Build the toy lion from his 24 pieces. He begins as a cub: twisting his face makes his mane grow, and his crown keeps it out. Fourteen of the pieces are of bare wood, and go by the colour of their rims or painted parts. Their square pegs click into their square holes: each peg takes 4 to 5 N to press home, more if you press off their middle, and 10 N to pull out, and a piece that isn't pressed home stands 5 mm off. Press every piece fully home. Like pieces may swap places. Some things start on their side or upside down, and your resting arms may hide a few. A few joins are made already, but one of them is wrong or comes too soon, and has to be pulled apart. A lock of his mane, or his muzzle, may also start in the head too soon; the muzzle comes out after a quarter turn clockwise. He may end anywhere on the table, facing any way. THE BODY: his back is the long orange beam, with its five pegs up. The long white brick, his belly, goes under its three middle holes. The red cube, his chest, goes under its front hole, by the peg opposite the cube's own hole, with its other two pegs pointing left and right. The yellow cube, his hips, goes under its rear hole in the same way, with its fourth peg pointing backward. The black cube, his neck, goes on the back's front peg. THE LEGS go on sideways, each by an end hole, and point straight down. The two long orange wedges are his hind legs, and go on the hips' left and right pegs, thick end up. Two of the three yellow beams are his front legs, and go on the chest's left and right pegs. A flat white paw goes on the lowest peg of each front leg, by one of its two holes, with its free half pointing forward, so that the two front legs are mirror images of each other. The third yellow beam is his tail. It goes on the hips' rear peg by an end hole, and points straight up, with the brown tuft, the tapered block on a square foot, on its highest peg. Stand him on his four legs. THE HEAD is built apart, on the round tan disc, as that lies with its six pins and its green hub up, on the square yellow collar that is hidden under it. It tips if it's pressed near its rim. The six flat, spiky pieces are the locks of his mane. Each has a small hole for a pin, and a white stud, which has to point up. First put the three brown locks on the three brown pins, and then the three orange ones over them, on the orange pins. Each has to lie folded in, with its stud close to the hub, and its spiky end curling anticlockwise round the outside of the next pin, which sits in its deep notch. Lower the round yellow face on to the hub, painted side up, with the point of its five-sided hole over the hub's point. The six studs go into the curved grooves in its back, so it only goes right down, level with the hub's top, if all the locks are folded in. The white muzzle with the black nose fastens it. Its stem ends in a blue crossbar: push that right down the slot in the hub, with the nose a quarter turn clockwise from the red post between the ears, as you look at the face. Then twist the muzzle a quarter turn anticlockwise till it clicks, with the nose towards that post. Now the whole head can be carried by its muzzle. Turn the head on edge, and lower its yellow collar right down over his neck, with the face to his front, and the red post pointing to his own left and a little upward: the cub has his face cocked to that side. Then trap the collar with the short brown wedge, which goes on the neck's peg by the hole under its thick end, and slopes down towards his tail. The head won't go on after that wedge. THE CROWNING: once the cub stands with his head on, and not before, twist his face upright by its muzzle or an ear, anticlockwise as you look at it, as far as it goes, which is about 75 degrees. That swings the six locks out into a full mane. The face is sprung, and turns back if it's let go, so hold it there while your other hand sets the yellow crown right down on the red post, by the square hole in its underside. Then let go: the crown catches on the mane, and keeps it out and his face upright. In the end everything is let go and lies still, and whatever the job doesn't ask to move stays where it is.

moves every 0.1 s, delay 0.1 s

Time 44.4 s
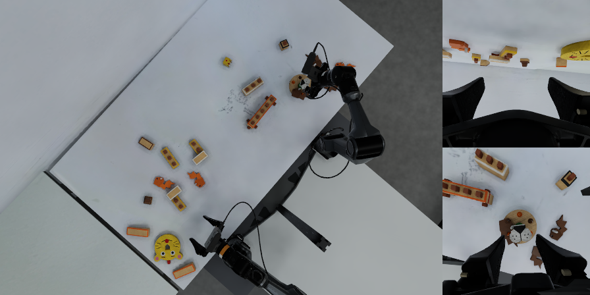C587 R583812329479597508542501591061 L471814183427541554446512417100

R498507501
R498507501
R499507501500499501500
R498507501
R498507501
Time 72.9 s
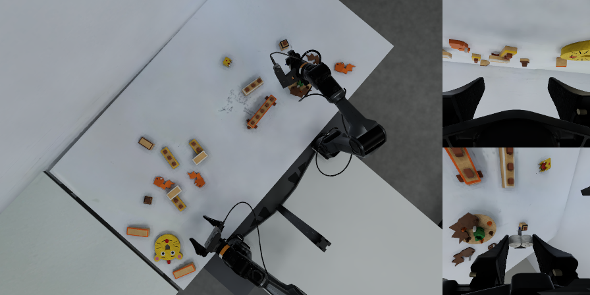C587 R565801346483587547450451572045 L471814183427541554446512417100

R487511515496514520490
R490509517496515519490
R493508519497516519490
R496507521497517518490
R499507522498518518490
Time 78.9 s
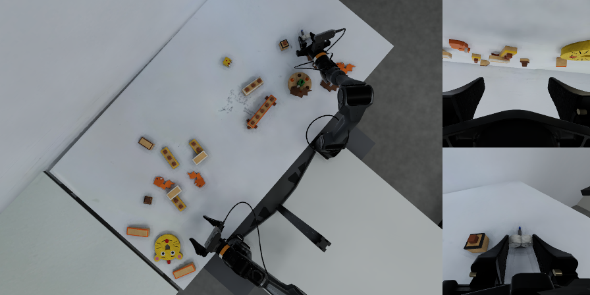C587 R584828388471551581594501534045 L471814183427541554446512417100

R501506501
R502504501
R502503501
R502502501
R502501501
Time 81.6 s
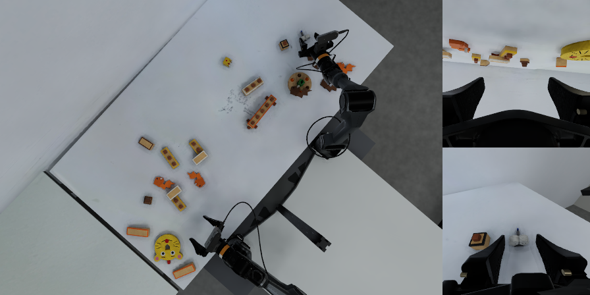C587 R588821384474554580595501530061 L471814183427541554446512417100

R533472499492515496500
R537483500491518496463
R538491498490519497463
R536495494488519499478
R534496491487519500500
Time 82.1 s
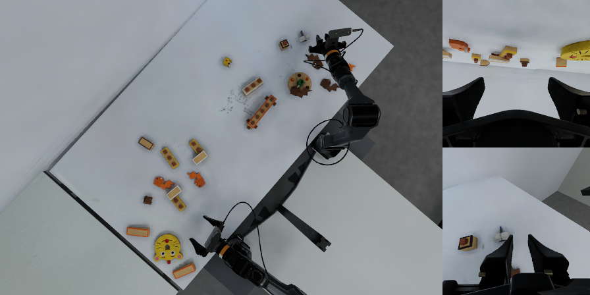C587 R600817383493565575599498511027 L471814183427541554446512417100

R529495487486518502500
R525495483486517503500
R517496479485515505500
R512497476484513506500
R508497474484512507500
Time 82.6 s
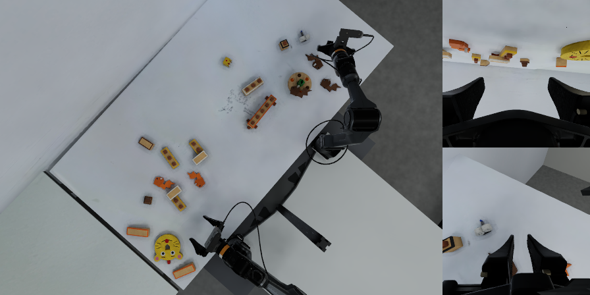C587 R611819377508581559599500486025 L471814183427541554446512417100

R506498472484512508500
R504499470484513508500
R503499468484513507500
R502498467484514507500
R501497466484515508500
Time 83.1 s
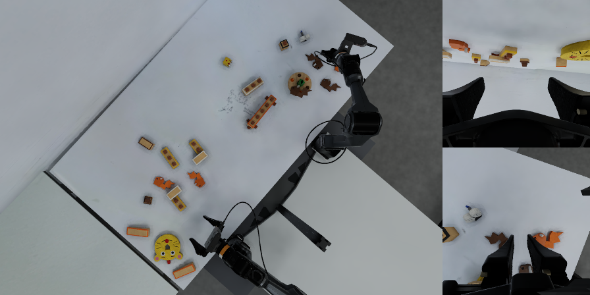C587 R614822364508593535595504469025 L471814183427541554446512417100

R500495465484515508500
R498494466485514507500
R498493476490510505500
R498492480491509504500
R498492482492508503500
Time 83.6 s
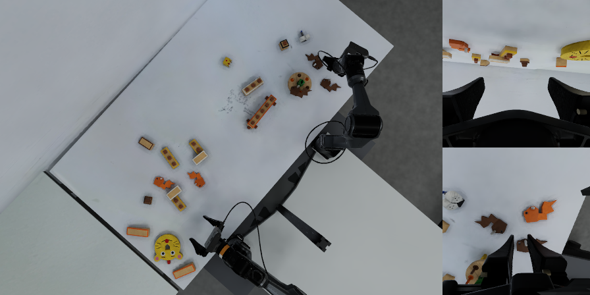C587 R614823350503599513588503453025 L471814183427541554446512417100

R498492482492508503500
R498492485494507503500
R499494488495506502500
R499495491496505501500
R499496492497505501500
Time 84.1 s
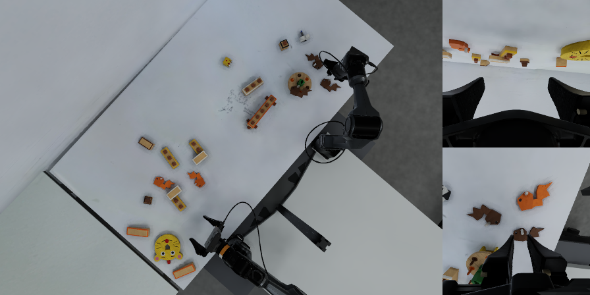C587 R613823344500600502584501446025 L471814183427541554446512417100

R499497492497504501500
R499498491497504501500
R499499491496504501500
R499499492497503501500
R500498494498502500500
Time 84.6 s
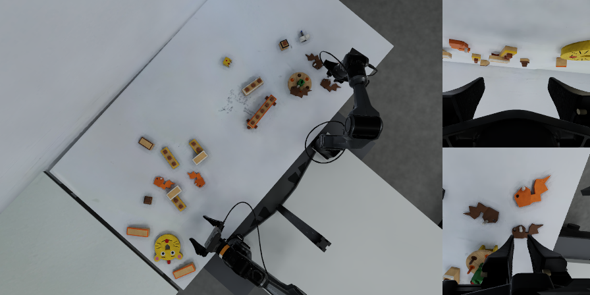C587 R613823342499600499582500443025 L471814183427541554446512417100

R500498496
R500498496
R500498496
R500498496
R500498496
R500498497
R500498497
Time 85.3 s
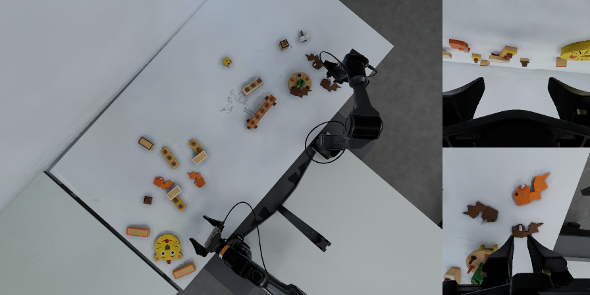C587 R612824341499600498582500442025 L471814183427541554446512417100

R500497498
R500497498
R500497498
R500497498
R500497498
R500498499
R500498499
R500498499
R500498499
R500498499
R500498499
hold
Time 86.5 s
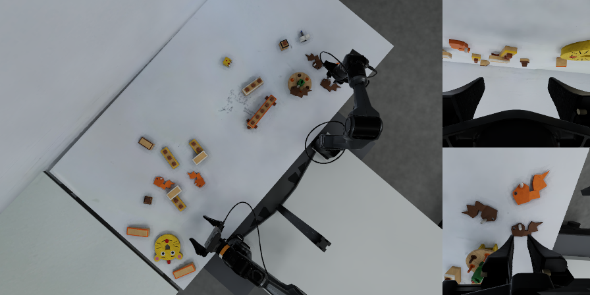C587 R612823341499600498581500441025 L471814183427541554446512417100

hold
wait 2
R501508501
R501515501
R501519501
R501518502
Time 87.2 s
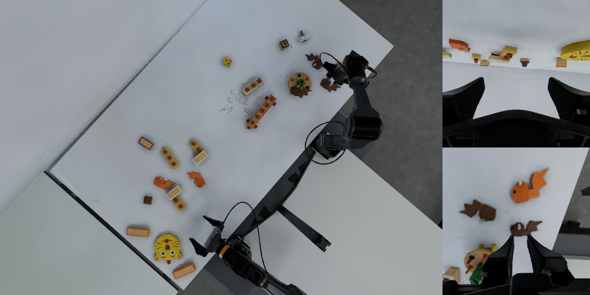C587 R612825340499600497581499441025 L471814183427541554446512417100

R501515502
R501514502
R501511502
R500511502
R500511502
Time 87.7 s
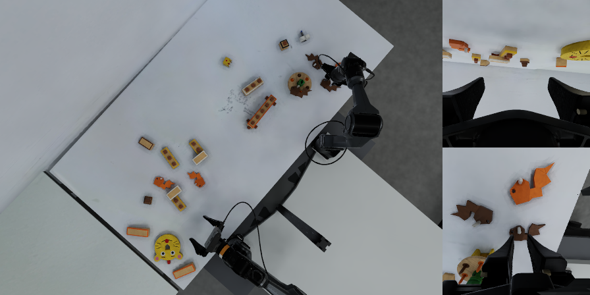C587 R613829340499600497581499441025 L471814183427541554446512417100

R500510501
R500511501
R500511501
R500509502
R501507502
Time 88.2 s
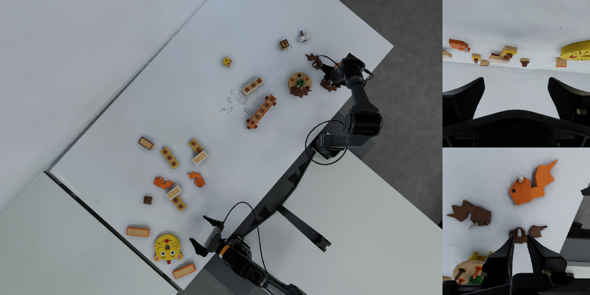C587 R613832340499600497581499441025 L471814183427541554446512417100

R501505501
R500505501
R500505501
R500505501
R500505501
R500505501
R500505501
R500503501
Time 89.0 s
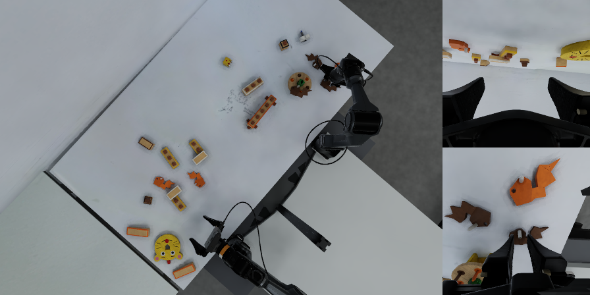C587 R613833340499600497581499441025 L471814183427541554446512417100

R500502500
hold
hold
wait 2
R501500500500500501474
R500500500500500501474
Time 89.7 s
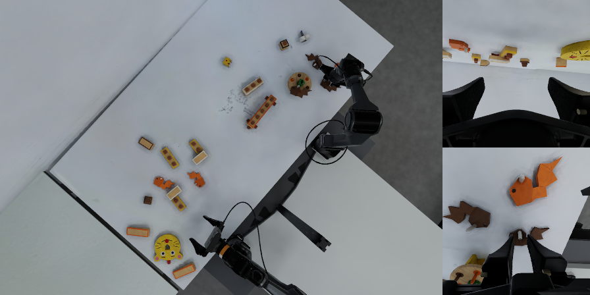C587 R613833340499600497581499441018 L471814183427541554446512417100

R500500500500500500489
R500500500500500500495
R499500500500500501495
R500500500500500501495
R499486501500499500495
R498473501500497500495
R496463502501491500495
R495459502501486500495
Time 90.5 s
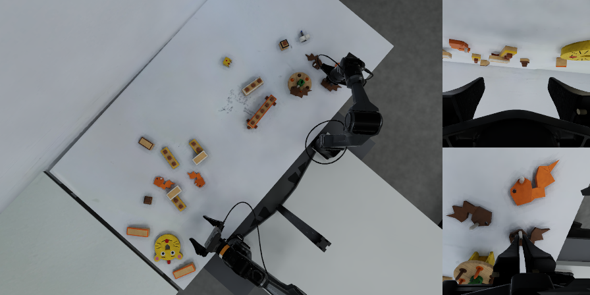C587 R612830340499600497581499442006 L471814183427541554446512417100

R493467502501480500495
R492474502501477499495
R491481502502476499495
R491484502502476499495
R491485502502476499495
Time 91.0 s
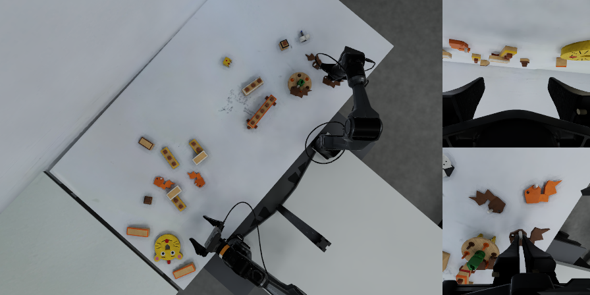C587 R609821340500600497594499465006 L471814183427541554446512417100

R491485503502476499495
R491485503502476499495
R491485503502475499495
R491484502502475499495
R491484502503475499495
